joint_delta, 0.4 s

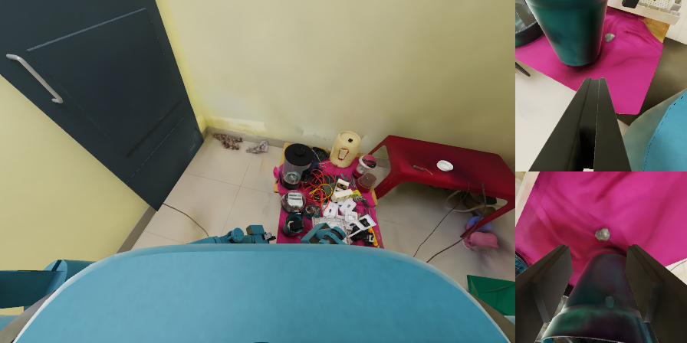R joints 102 -85 44 59 14 -46 -2, 359 -268 86, 24 21 -95, -64 77 0, 41. L joints -96 -108 139 -34 -68 12 88, 341 -80 104, 23 -74 -63, -96 -29 -1, 0. Torso joints 137. Base. Camera 64 2 1095, 60 0 -80, 0 -100 0

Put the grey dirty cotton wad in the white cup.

R505496499483501511499499 L503485450516474512573500 B500500500
